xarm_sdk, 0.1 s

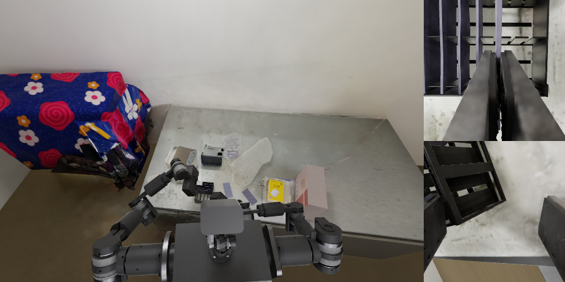R 338 -7 42, 35 46 -82, -49 -65 -58, 54. L 407 84 105, -6 -33 -94, -99 16 1, 1. Camera -113 35 1246, 62 -4 -79, -5 -100 0
right.set_servo_cartesian([337.6, -6.9, 42.2, -144.8, -0.1, -36.9])
right.set_gripper_position(529)
left.set_servo_cartesian([407.4, 84.4, 105.4, 179.7, -19.8, -99.0])
left.set_gripper_position(9)

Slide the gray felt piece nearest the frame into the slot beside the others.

right.set_gripper_position(520)
left.set_servo_cartesian([407.4, 80.2, 99.2, 179.7, -19.9, -99.0])
left.set_gripper_position(0)
